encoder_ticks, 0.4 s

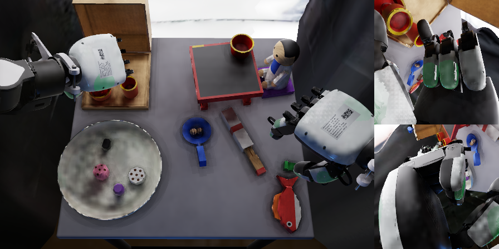R joints -58 -31 42 -5 54 -59, 364 -173 129, -20 69 -69, -76 -55 -33, 49, tips 36 107 75, 38 33 82, 11 74 12, 24 73 -4, 37 72 -19. L joints 24 -64 81 99 -24 7, 539 181 63, -7 -4 -100, 49 -87 0, 49, tips 49 -110 61, 49 -37 66, 29 -76 1, 46 -71 -7, 57 -73 -27. Camera 149 0 702, 41 0 -91, 0 -100 0
1387,1691,2525,1995,2661,1376,49,36,107,75,38,33,82,11,74,12,24,73,-4,37,72,-19,2325,1316,2964,3179,1776,2123,49,49,-110,61,49,-37,66,29,-76,1,46,-71,-7,57,-73,-27

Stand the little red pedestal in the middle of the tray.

1387,1691,2525,1995,2661,1376,55,36,107,75,38,34,82,11,74,12,24,73,-4,37,72,-19,2351,1300,2980,3119,1777,2177,44,49,-111,61,49,-36,66,29,-76,1,46,-71,-7,57,-73,-27
